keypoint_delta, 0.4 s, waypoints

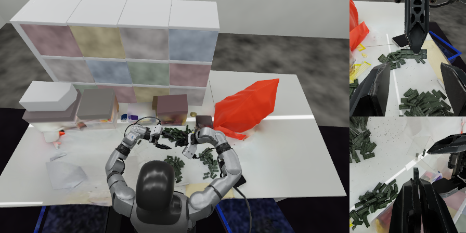R 26 849 405, -70 71 9, -69 -70 20, 4. L -10 852 414, 94 26 -21, -19 -7 -98, 55. Camera 1073, 1 83 56, 100 -1 0

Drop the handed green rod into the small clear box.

R500498500495495501501501499 L525505494500499496502499505
